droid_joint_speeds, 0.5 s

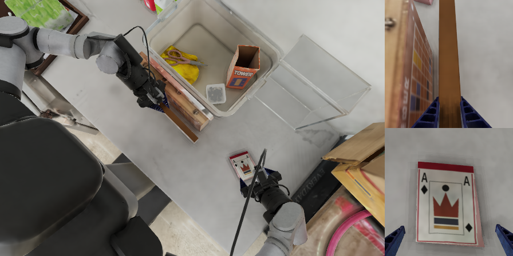R joints -30 -70 41 -60 61 -60 -4, 369 -400 72, 21 52 -83, 93 -37 0, 103. L joints -43 62 -50 -111 95 48 142, 315 41 173, -1 -72 -69, -100 5 -3, 24. Camera 249 -168 1019, 10 9 -99, 68 -74 0

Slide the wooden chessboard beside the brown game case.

[0.00, 0.00, 0.00, 0.00, 0.00, 0.00, 0.00, 0.00, 0.14, 0.09, 0.14, 0.07, 0.18, 0.06, 0.25, 1.00]
